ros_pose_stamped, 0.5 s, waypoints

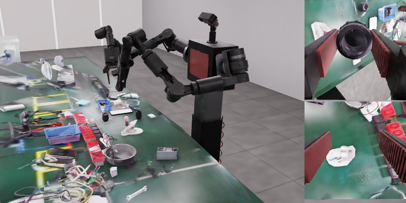R 533 -86 320, 7 63 -77, 98 -19 -7, 63. L 539 53 333, -2 -63 -78, -5 -78 63, 41. Camera 931 1679 846, -32 -88 -34, -94 34 0
right_pose: {position: {x: 0.5333, y: -0.0856, z: 0.3201}, orientation: {x: -0.735, y: -0.589, z: -0.239, w: 0.237}}
right_gripper: {position: 0.0634}
left_pose: {position: {x: 0.5393, y: 0.0526, z: 0.3325}, orientation: {x: 0.943, y: -0.029, z: -0.002, w: 0.332}}
left_gripper: {position: 0.0406}

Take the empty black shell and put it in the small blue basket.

right_pose: {position: {x: 0.5329, y: -0.0289, z: 0.3651}, orientation: {x: -0.654, y: -0.653, z: -0.268, w: 0.272}}
right_gripper: {position: 0.0683}
left_pose: {position: {x: 0.5378, y: -0.0114, z: 0.3781}, orientation: {x: 0.924, y: 0.004, z: 0.000, w: 0.383}}
left_gripper: {position: 0.0244}
